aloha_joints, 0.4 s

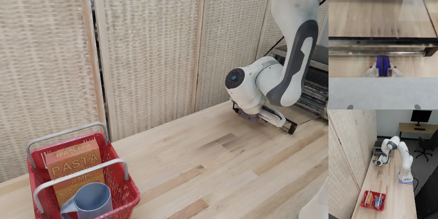R joints -19 29 -5 -137 -96 142 22, 393 -263 31, -2 -70 -72, -100 1 2, 0. Camera -77 519 560, 72 -47 -51, -55 -84 1
[-0.333, 0.499, -0.088, -2.389, -1.670, 2.480, 0.392, 0.00]

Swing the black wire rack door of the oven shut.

[-0.332, 0.496, -0.089, -2.391, -1.701, 2.474, 0.426, 0.00]
